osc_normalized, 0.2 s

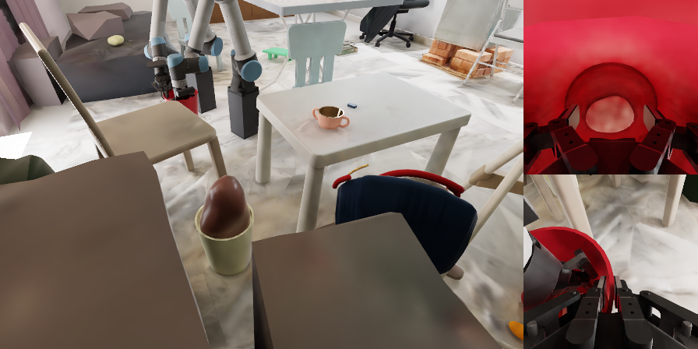R 460 160 377, 34 55 -76, 76 -63 -12, 10. L 397 226 282, -1 -2 -100, 99 -12 0, 74. Camera 1053 1567 1009, -52 -57 -64, -73 68 -1

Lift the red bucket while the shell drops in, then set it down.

[0.000, 0.000, 0.000, 0.000, 0.000, 0.000, 1.00, 0.001, 0.000, 0.057, 0.000, 0.000, 0.000, -0.74]
